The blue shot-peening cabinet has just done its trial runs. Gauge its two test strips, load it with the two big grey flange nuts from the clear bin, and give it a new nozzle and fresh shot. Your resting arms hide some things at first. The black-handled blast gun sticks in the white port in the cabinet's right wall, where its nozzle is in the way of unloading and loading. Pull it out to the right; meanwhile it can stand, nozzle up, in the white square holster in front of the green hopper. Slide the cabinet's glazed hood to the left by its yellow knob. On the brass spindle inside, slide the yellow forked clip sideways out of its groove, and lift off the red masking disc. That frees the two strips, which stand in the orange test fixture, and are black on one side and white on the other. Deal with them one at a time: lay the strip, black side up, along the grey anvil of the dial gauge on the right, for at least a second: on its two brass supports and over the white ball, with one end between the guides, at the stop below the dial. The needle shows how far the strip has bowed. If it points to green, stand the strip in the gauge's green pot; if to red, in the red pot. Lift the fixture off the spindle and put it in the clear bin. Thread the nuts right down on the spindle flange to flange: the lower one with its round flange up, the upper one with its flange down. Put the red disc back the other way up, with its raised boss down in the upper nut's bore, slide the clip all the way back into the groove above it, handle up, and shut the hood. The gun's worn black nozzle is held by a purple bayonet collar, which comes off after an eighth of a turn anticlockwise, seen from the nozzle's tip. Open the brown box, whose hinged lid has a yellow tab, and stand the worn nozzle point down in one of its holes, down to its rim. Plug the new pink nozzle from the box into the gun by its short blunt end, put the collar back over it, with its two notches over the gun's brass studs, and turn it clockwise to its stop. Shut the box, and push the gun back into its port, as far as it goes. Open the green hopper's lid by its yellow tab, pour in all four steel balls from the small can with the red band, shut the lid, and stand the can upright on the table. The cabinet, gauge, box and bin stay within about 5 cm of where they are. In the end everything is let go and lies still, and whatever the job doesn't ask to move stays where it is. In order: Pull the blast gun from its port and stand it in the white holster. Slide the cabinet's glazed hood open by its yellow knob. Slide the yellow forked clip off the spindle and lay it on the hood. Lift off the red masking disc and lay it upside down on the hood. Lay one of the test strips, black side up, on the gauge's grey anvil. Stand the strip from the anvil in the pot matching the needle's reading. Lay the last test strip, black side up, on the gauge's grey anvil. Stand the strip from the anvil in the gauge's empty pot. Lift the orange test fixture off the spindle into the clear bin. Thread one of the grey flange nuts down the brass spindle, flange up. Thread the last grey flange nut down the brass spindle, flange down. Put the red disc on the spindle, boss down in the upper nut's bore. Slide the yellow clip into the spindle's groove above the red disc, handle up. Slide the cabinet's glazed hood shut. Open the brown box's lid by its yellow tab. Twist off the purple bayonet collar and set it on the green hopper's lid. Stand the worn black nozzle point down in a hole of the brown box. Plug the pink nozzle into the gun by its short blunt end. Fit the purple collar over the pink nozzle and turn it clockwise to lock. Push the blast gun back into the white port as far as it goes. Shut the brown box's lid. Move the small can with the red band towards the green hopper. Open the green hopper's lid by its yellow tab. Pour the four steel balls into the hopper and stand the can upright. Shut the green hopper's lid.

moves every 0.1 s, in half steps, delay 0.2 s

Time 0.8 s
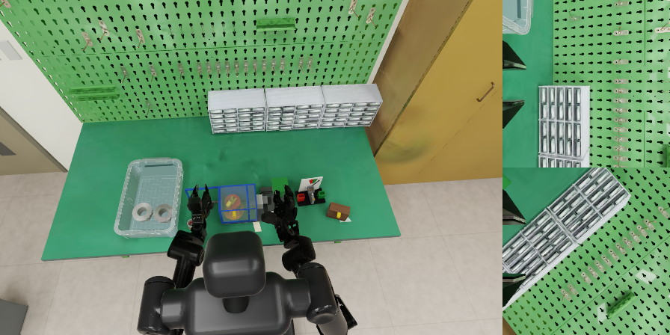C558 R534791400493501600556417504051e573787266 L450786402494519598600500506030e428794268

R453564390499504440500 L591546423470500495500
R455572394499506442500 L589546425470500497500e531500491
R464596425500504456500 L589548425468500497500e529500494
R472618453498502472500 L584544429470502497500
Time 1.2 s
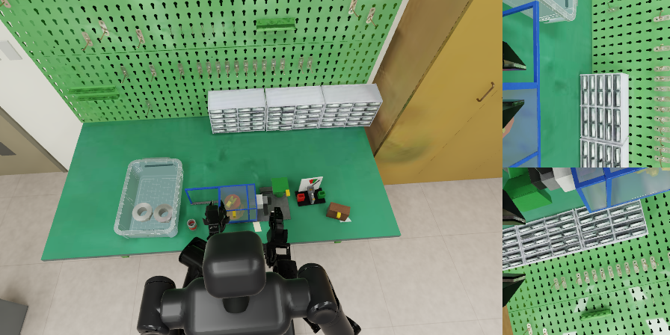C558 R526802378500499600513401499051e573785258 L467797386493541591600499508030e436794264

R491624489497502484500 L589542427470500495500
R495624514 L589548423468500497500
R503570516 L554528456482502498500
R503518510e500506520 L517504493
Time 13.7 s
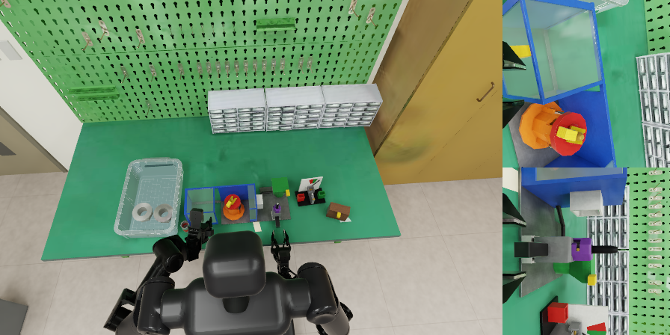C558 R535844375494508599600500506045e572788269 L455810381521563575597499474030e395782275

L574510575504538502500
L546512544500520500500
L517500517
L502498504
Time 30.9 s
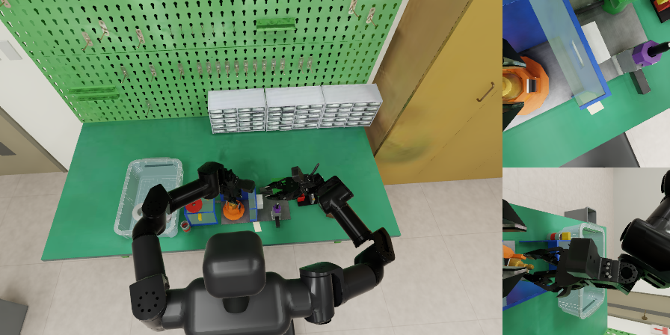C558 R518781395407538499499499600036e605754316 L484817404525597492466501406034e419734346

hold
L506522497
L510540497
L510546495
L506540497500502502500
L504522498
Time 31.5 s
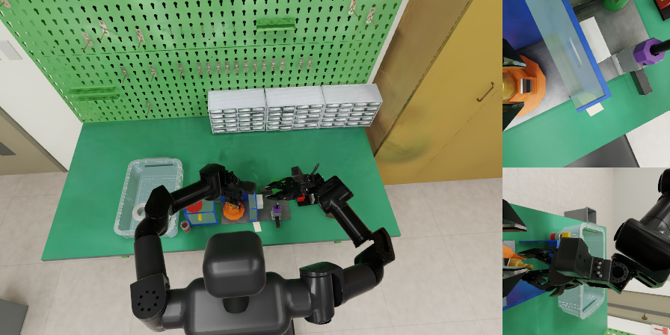C558 R518781395407538499499499600036e605754316 L485823403525597491466500406034e420736346

L504518498
L504518500
L504520498
L504518498
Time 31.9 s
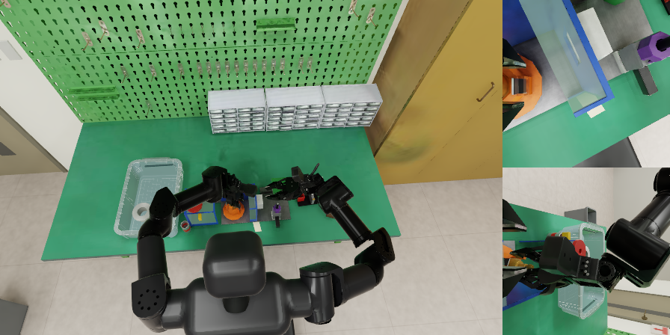C558 R518781395407538499499499600036e605754316 L486827403524597491465500406034e423739346

L502518498e503520494
L502516498e503522494
L506516497
L504510498
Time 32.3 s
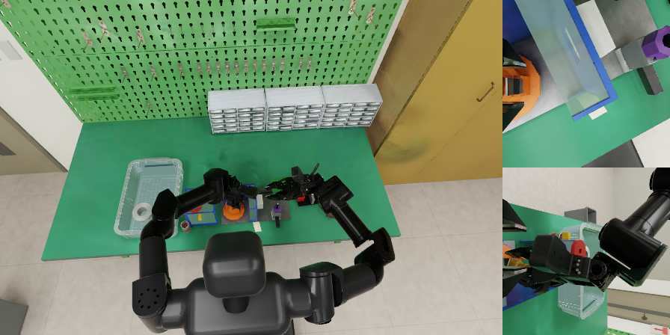C558 R518781395407538499499499600036e605754316 L487830402523597491464500407034e424741345

L504504500500500500472
L502500502502500500472
L502500500502500500482
L500500500500500500489
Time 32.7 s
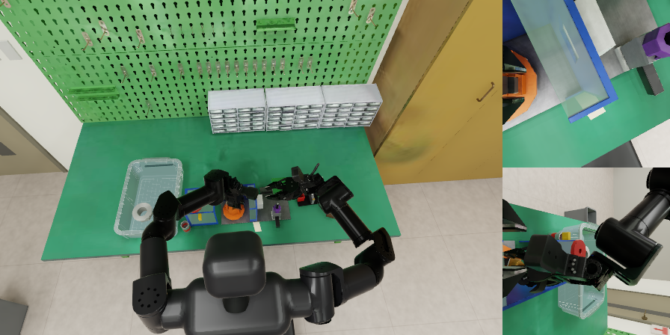C558 R518781395407538499499499600036e605754316 L487831402523597491465500406018e425743345

L500500502500500500489
L500500502500500500489
hold
hold
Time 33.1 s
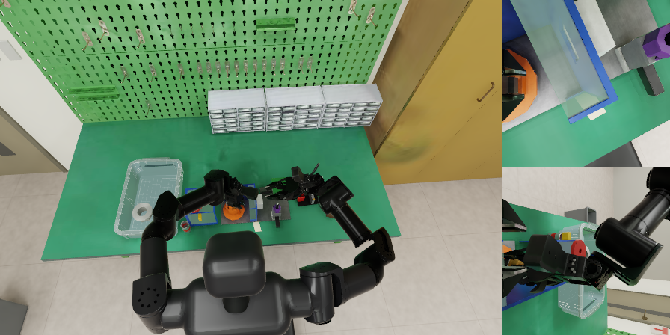C558 R518781395407538499499499600036e605754316 L487831402523597491465500406018e425743345

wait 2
L500492500
L500486500
L500480500
L500478502
L500462502
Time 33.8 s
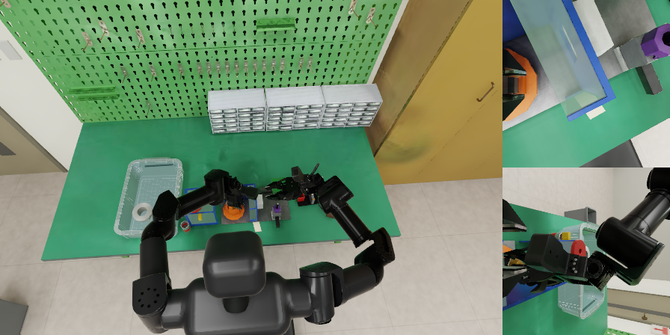C558 R518781395407538499499499600036e605754316 L487830402523597491465500406018e424741345

L500448502
L500438504
L500438504
L500412504
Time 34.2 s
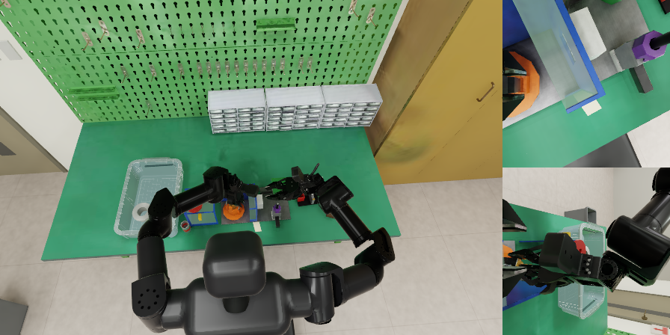C558 R518781395407538499499499600036e605754316 L487821402523597491465499406018e421737346

L502384502e472456502
L510378501498492474490e443476487
L519388494494486449490
L511418491492478435490
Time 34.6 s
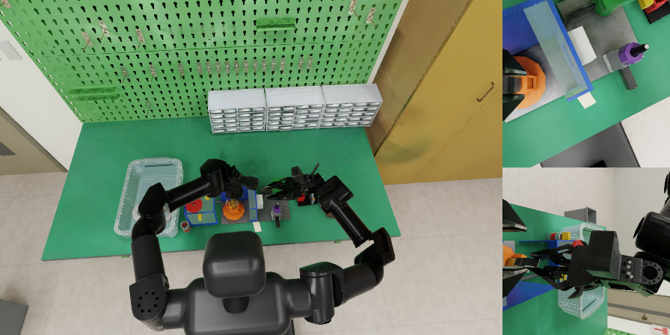C558 R518781395407538499499499600036e605754316 L489801401530595490466501406018e414733344

L519438484488476425490
L516450477485476422490
L516452479485476422490
L516452479485476422490
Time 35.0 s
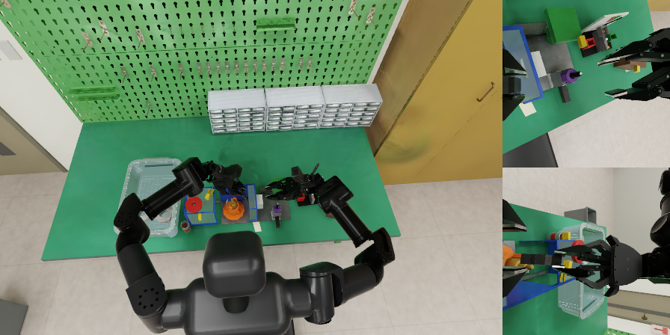C558 R518781395407538499499499600036e605754316 L493785398575566492484506401019e399740336

L514456479485476422490
L507480485490486455490e492564453
L499504492495496490490e500530480
L502496498
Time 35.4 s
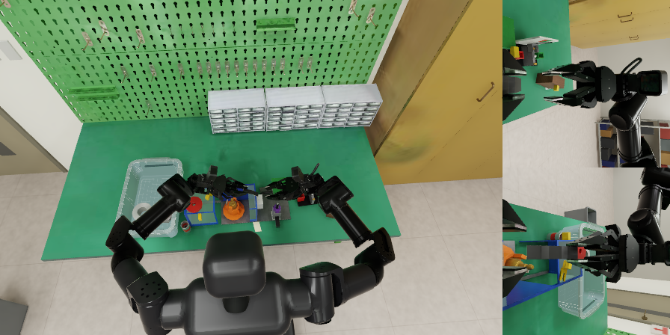C558 R518781395407538499499499600036e605754316 L496777395597524501501500400019e392753325

L502496498
hold
hold
hold
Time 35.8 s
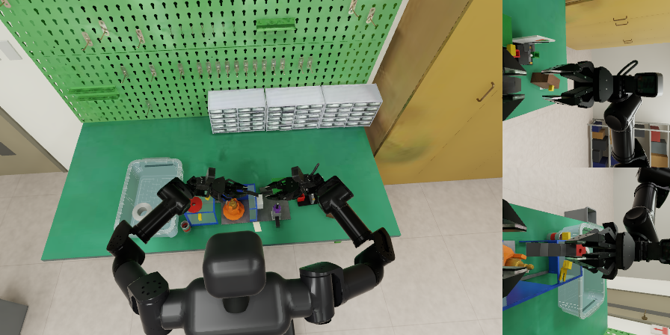C558 R518781395407538499499499600036e605755316 L496777395597523501501500400019e392756323

hold
R480508500
R464514499
R458514496
R468508499
R476506500
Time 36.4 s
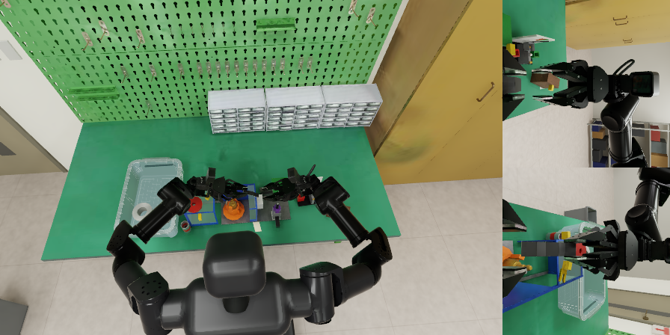C558 R512783395407538499499500600036e603756317 L496777395597523501501500400019e392756323

R480504500
R482504500
R484504501
R486504501
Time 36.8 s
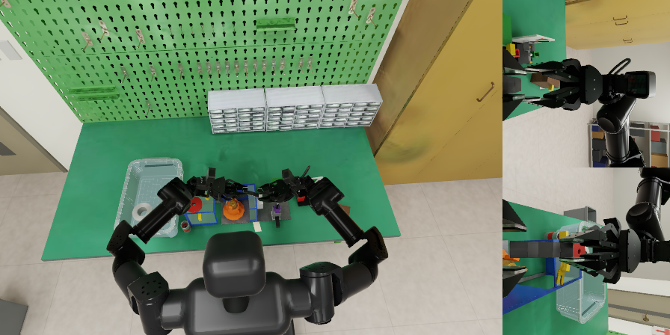C558 R508785395407538499499500600036e601758318 L496777395597523501501500400019e392756323

R486502503
R488502503
R494500501500500500470
R500500502498502500470
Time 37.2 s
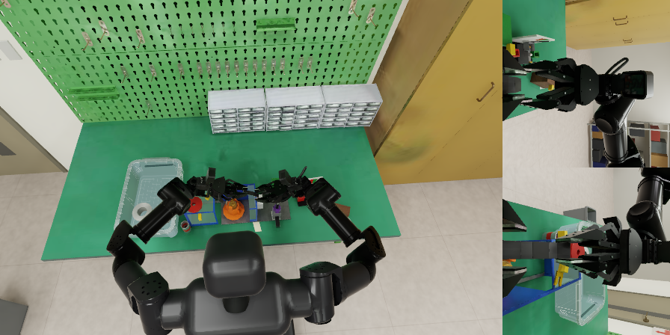C558 R505786395407537499499500600036e600759319 L496777395597523501501500400019e392756323

R502498502500502500481
R500498502500500500489
R500498502500500500489
R502498502500500500489
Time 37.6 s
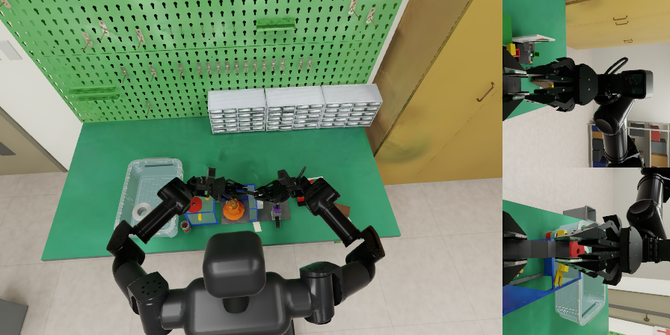C558 R505786395407538499499500600019e600759319 L496777395597523501501500400019e392756323

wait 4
L500500500500500500516
L500500500500500500516
L500500500500500500513
hold
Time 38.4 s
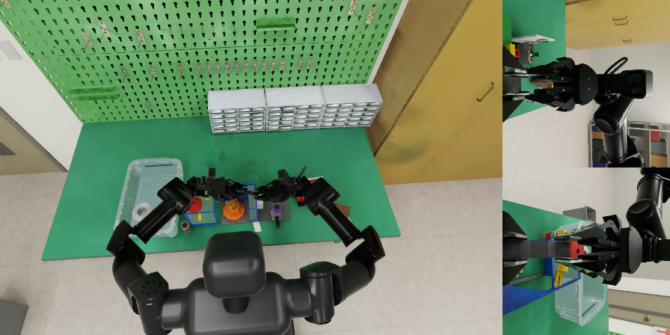C558 R505786395407538499499500600019e600759319 L496776395597523501501500400030e392756323

hold
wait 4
R548524504498510498490
R596546506496520496490
R623564515487542487490 L463498505502504518500
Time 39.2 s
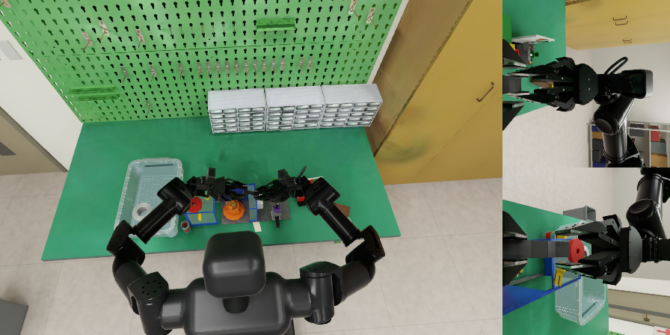C558 R508787395407537501501500600019e602758316 L496776395597523501501500400034e391755323

R623562519482560480490 L427496510507506535500
R621556514482564478490 L432514526515510559500
R620556510482562480490 L455548528515516578500
R620558510482562480490 L472552528515518582500
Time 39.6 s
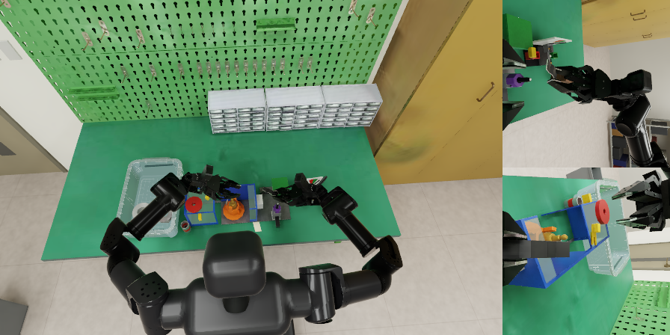C558 R533798402419549533541507591019e612750306 L485780397588548499496504400034e391748327

R620558510480564478490 L469556529515518584500
R616556510480564480490e510486475 L470556528515518584500
R613552514482562480490e502508482 L468558527517518586500
R611554516483562483490 L466560527515518586500
